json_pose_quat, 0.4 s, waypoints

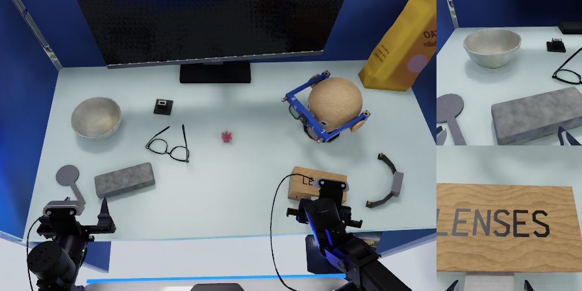R 243 -272 60, 69 -16 -71, -22 -98 0, 49. L 239 308 121, 96 -1 -26, 0 -100 0, 88. Camera -4 -5 864, 46 -1 -89, -2 -100 0
{"right": {"position": [0.243, -0.272, 0.060], "rotation": [0.045, 0.918, -0.102, 0.381], "gripper": 0.049}, "left": {"position": [0.239, 0.308, 0.121], "rotation": [0.003, 0.795, -0.001, 0.607], "gripper": 0.088}}

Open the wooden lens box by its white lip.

{"right": {"position": [0.244, -0.272, 0.060], "rotation": [0.046, 0.919, -0.103, 0.378], "gripper": 0.040}}
